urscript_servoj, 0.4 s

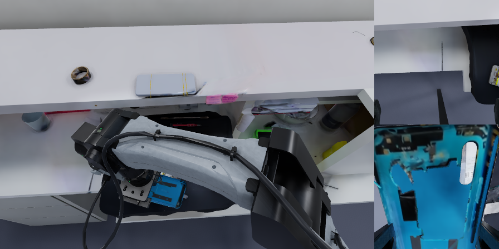R joints 62 134 117 -77 4 -8, 216 68 64, 2 -11 -99, 94 -34 5, 70. L joints 12 78 98 -85 7 11, 274 347 312, 43 -3 -90, -2 -100 2, 98. Camera 55 -1 570, 56 -6 -83, -6 -100 3
servoj([1.0772, 2.3470, 2.0354, -1.3473, 0.0633, -0.1422]) # right
rq_move(73) # right
servoj([0.2037, 1.3562, 1.7047, -1.4843, 0.1151, 0.1931]) # left
rq_move(0) # left

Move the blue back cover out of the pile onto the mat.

servoj([1.0715, 2.3406, 2.0460, -1.3606, 0.0616, -0.1356]) # right
rq_move(86) # right
